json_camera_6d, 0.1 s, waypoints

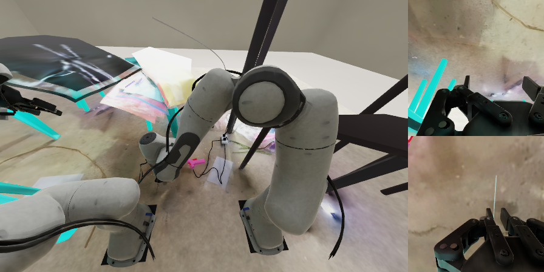R -232 250 691, -3 71 71, -22 69 -70, 21. L -682 -98 507, -5 28 96, -100 -1 -5, 88. Camera 697, 3 -69 -72
{"right": {"position": [-0.232, 0.250, 0.691], "rotation": [0.976, 0.173, -0.132, -0.215, 0.686, -0.695], "gripper": 0.021}, "left": {"position": [-0.682, -0.098, 0.507], "rotation": [0.006, 0.961, -0.278, -0.999, -0.008, -0.049], "gripper": 0.088}}

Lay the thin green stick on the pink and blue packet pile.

{"right": {"position": [-0.235, 0.251, 0.696], "rotation": [0.975, 0.177, -0.132, -0.219, 0.690, -0.690], "gripper": 0.020}, "left": {"position": [-0.682, -0.098, 0.507], "rotation": [0.006, 0.961, -0.278, -0.999, -0.008, -0.049], "gripper": 0.088}}
